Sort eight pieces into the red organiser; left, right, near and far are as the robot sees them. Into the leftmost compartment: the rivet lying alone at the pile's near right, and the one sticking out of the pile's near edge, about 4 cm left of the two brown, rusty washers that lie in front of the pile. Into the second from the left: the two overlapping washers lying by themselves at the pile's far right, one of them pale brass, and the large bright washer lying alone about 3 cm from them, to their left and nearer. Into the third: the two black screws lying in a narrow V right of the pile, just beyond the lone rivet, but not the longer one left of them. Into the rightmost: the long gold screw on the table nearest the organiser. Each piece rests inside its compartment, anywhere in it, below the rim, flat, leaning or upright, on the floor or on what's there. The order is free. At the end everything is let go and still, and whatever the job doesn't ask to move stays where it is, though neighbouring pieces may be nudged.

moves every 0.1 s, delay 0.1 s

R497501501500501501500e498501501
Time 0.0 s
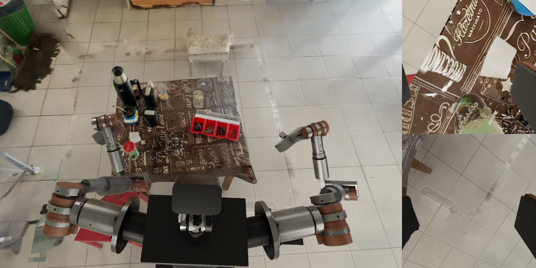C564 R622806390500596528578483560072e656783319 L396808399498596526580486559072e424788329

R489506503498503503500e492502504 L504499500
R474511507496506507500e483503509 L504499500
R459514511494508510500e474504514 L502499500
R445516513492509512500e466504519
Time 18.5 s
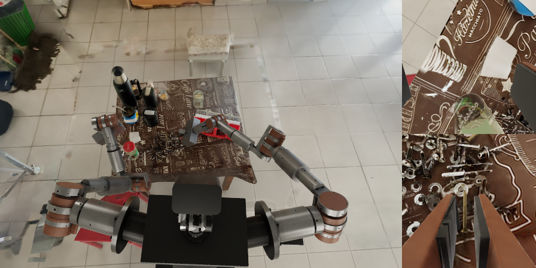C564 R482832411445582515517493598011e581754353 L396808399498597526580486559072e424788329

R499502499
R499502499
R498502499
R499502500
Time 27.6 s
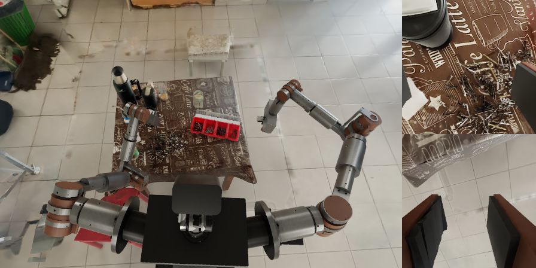C564 R595794408495600502520499598031e659718358 L449802418518594529592495462072e422783340

L579515480500547511500e497487520
L566523470499545511500e497488518
L553529464497541511500e498488516
L539533461496537512500e499488515
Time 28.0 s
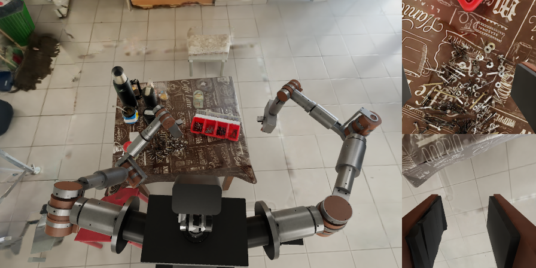C564 R595794408495600502520499598031e659718358 L481809407519597515546505411072e421778348

L525533463496532511500e499489513
L514531467496526510500e499491510
L507526473496520509500e500492508
L502519481497515506500e501494506
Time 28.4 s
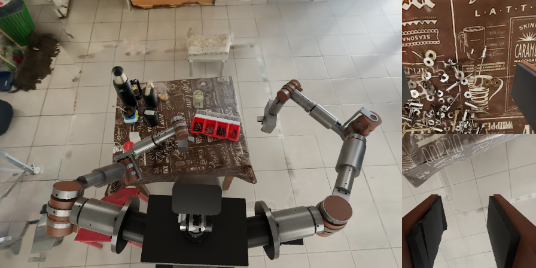C564 R595794408495600502520499598031e659718358 L490823392508600503502503400072e421774353

L500511490498508504500e500497504
L499505496499503502500e500498502
hold
hold
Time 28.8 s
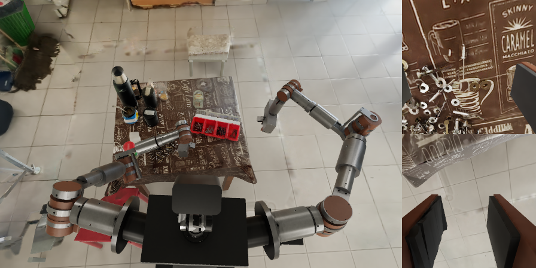C564 R595794408495600502520499598031e659718358 L490827388503600500491500400072e421772355

hold
hold
L501502500500500500460
L501505499500500500460
L501506499500500500460
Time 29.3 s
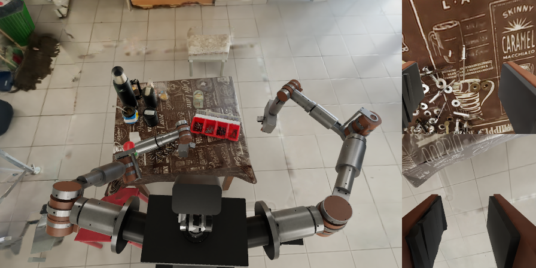C564 R595794408495600502520499598031e659718358 L491827388503600500491500400045e421772355

L500505499500500500476
L500505499500500500490
L500504500
L500503500
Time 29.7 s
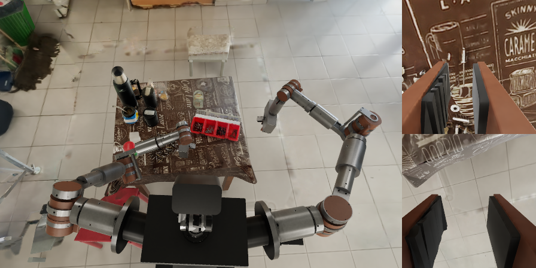C564 R595794408495600502520499598031e659718358 L491829388503600500491501400015e421773354

L500503500
L501503499
L501503499
L500503500
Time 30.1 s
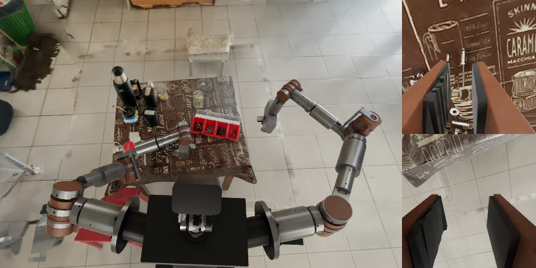C564 R595794408495600502520499598031e659718358 L491830388503600500491501400014e421773354

L500502500
L500502500
L500502500
L500502499
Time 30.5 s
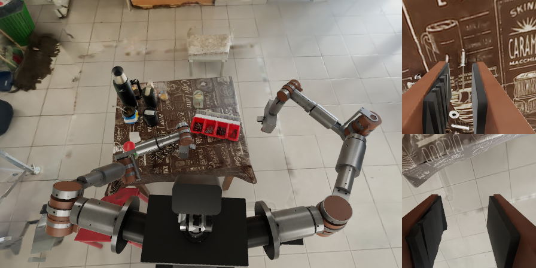C564 R595794408495600502520499598031e659718359 L491831388503600500491501400014e421773354

L500503499
L500503500
L500502500
L501502500
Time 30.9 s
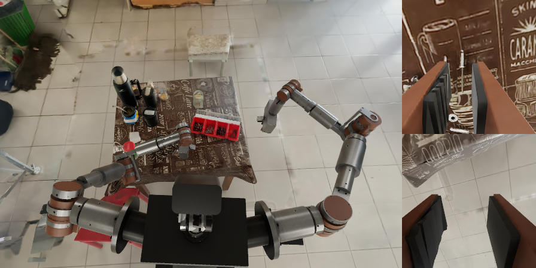C564 R595794408495600502520499598031e659718359 L491832388503600500491501400014e421774354

L500503500
hold
hold
hold
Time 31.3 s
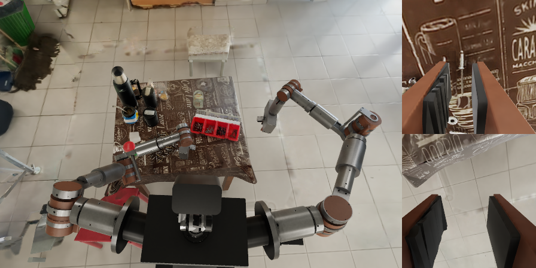C564 R595794408495600502520499598031e659718359 L491833388503600500491501400014e421774353

hold
L501500499
L501501499
L502502499
L502502500
L501502500
L501502499
hold
